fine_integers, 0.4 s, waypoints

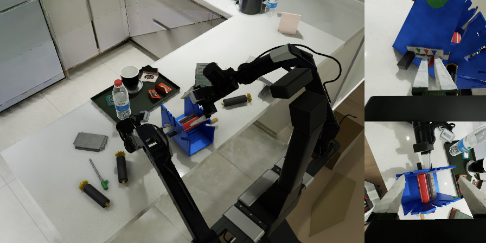R 387 33 209, 51 53 -67, 86 -29 43, 98. L 470 78 62, 1 -95 -30, -73 -21 65, 11. Camera -235 649 1148, 48 -45 -75, -69 -73 0
38700,3255,20943,-21262,-18276,-12382,9814,46985,7809,6223,17606,-7575,5658,1146

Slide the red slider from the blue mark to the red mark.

38685,3257,20949,-21233,-18282,-12422,9896,47813,7480,5296,17614,-7711,5620,0
